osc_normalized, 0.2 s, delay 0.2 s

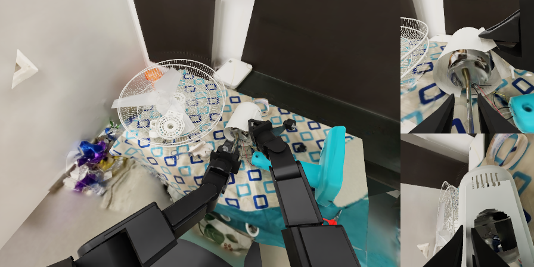R 573 -160 118, 89 25 -38, -26 -39 -88, 9. L 504 -92 71, 86 -44 -25, -43 -90 7, 29. Base. Camera 218 24 655, 50 0 -87, 0 -100 0

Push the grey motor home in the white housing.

[0.003, 0.002, 0.013, 0.001, -0.006, -0.005, 0.48, -0.054, 0.041, 0.066, -0.006, 0.000, -0.001, 0.40, 0.000, 0.000, 0.000]
